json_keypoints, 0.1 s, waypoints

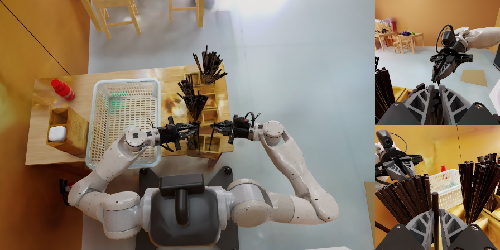R 329 -157 250, 30 93 -22, 91 -35 -23, 7. L 315 -61 296, 17 -96 -24, -99 -17 0, 8. Camera 6 -20 1210, 34 -2 -94, -9 -100 -1
{"right": {"points": [293.6, -268.0, 276.7, 316.8, -151.9, 252.9, 341.5, -161.3, 246.7]}, "left": {"points": [294.4, 53.4, 325.0, 301.0, -63.6, 295.7, 328.1, -58.9, 295.8]}}

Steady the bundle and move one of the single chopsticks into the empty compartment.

{"right": {"points": [293.5, -268.0, 273.4, 320.2, -153.2, 248.8, 338.4, -160.1, 244.2]}, "left": {"points": [294.9, 53.8, 321.9, 301.4, -62.8, 291.2, 328.3, -58.1, 291.0]}}
